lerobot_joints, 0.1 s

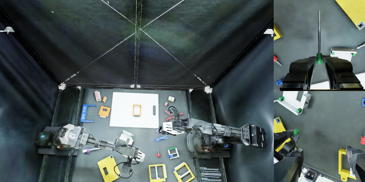R joints -11 -31 33 8 56 77, 24 -158 242, -2 52 -85, 1 -85 -52, 46. L joints -11 25 -8 2 72 95, -78 9 95, 4 0 -100, 32 95 1, 13. Camera -177 10 1254, 42 -2 -91, 2 -100 3
{"right_j1.pos": -11.3, "right_j2.pos": -31.4, "right_j3.pos": 33.4, "right_j4.pos": 8.5, "right_j5.pos": 56.0, "right_j6.pos": 76.8, "right_grip.pos": 74, "left_j1.pos": -11.4, "left_j2.pos": 25.1, "left_j3.pos": -7.9, "left_j4.pos": 2.5, "left_j5.pos": 72.2, "left_j6.pos": 95.3, "left_grip.pos": 20}

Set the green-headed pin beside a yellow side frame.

{"right_j1.pos": -12.2, "right_j2.pos": -31.1, "right_j3.pos": 34.0, "right_j4.pos": 8.2, "right_j5.pos": 55.4, "right_j6.pos": 77.8, "right_grip.pos": 74, "left_j1.pos": -14.7, "left_j2.pos": 31.7, "left_j3.pos": -18.7, "left_j4.pos": 2.3, "left_j5.pos": 75.7, "left_j6.pos": 109.4, "left_grip.pos": 0}
